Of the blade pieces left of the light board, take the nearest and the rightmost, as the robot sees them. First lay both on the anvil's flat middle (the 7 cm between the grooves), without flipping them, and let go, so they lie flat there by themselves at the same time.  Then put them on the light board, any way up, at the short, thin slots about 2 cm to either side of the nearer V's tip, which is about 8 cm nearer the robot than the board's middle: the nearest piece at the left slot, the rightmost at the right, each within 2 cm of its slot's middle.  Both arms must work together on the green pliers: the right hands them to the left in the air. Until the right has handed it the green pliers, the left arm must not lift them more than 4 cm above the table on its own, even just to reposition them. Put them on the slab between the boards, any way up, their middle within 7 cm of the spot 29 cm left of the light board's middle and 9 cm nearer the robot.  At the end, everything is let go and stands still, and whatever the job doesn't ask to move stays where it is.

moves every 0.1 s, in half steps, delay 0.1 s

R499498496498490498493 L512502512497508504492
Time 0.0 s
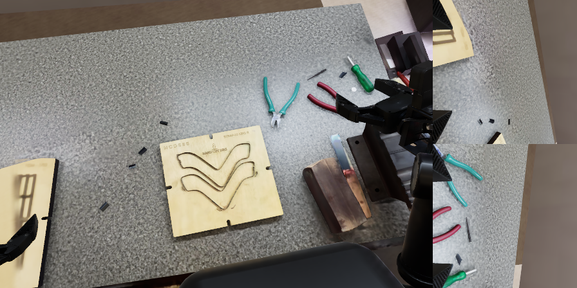C571 R582660341468558575593502538103e596650220 L395660270522559578596501472104e441641165

R497496492495482493493 L525504522493518505493
R500492486492470489481 L545506539489532508479
R496490483490460486484 L556510548486538512483e408470509
R502488484490458482475 L563512553484544514472e396466523
R499488482490456482482 L563516551482548514480
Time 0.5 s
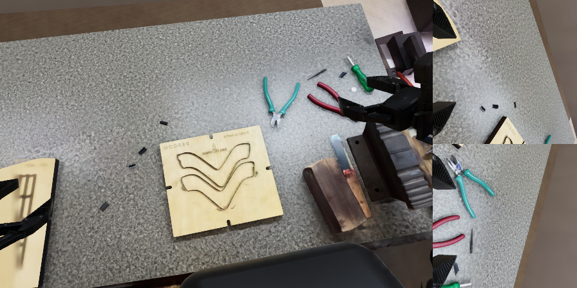C571 R581658337455565561580498560084e610643223 L405662278534566567587504451083e428638168

R499488482490454482476 L563512557484548514472
R500490484488454482483 L562510561484546516480
R500490484491454480478 L564510562485546518475
R500490484493456481485 L564510562487546520484
R501492482493456481481 L564510564489546523481
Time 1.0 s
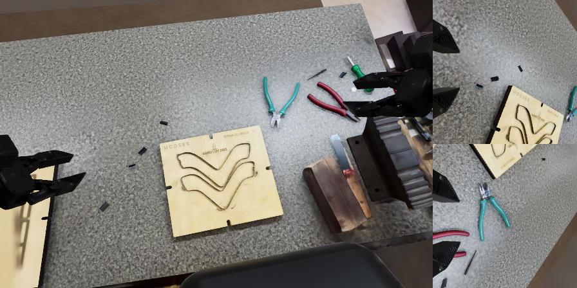C571 R579656332446577533547495588052e627626232 L422666292547580538559503420046e404628186

R499492482493454479487 L561510567490544525487
R499494482495456477485 L559510569492542527486
R498494484499456476490 L559508571494542529492
R498496484501456476489 L560504575498542530493
R498496484501456476493 L563500580502542531500
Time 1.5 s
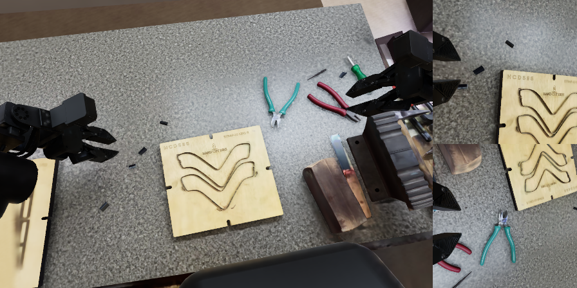C571 R578655326454588508506494600030e633613241 L438673306537592511523503403026e393618217

R498498484503456476494e508456529 L572502579502542529500
R496498485505456477500e508456525 L574508577502540529500
R500500484508458473500 L572512573500538528500
R496502483508458473500 L573514569500538530500e565474610
R494502483508456475500 L560518559501532524500e556468591
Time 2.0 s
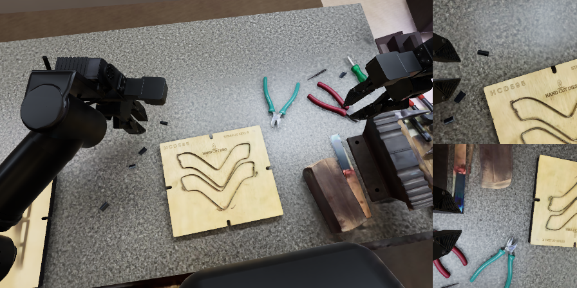C571 R578655321475597497465493594023e634605247 L455678322512599501487502401023e406620246

R492502483507456477500e499478518 L543518551501526520500
R492502483507460479500e502472516 L522526531500514512500
R498500486509462477500 L512534512499506504500
R497500490507472483500 L500522502
R493500491504480488500 L498510498e491484505
